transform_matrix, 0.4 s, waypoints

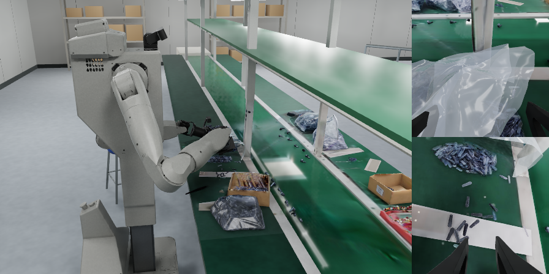R 449 -13 153, 19 70 -69, 97 -2 25, 27. L 453 254 131, 94 2 -35, 1 -100 -1, 89. Camera 111 -1745 875, 13 93 -34, 99 -14 0
right matrix: -0.165 0.968 0.190 0.449 0.712 -0.016 0.702 -0.013 0.682 0.251 -0.687 0.153; gripper: 0.027
left matrix: 0.347 0.014 0.938 0.453 -0.007 -1.000 0.018 0.254 0.938 -0.013 -0.347 0.131; gripper: 0.089

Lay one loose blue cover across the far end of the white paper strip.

right matrix: -0.463 0.882 0.088 0.444 0.659 0.276 0.700 0.037 0.593 0.382 -0.709 0.114
left matrix: 0.347 0.014 0.938 0.452 -0.007 -1.000 0.018 0.254 0.938 -0.013 -0.347 0.128
